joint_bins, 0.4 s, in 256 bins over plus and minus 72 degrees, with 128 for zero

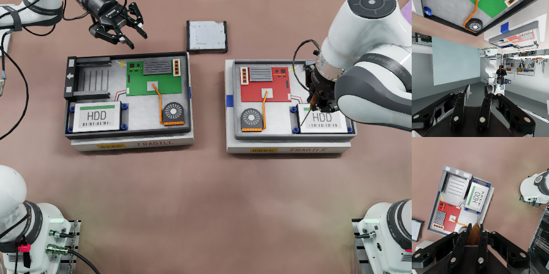R joints 43 -26 1 -145 -2 117 116, 285 -258 285, -1 -4 -100, -94 -35 3, 24. L joints 31 51 -54 -93 -36 83 -61, 455 204 327, -71 -70 -4, 71 -71 -1, 40. Camera -95 19 1042, 35 0 -94, 0 -100 0

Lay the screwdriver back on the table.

127 130 129 125 129 132 139 0 128 128 128 128 128 128 128 114
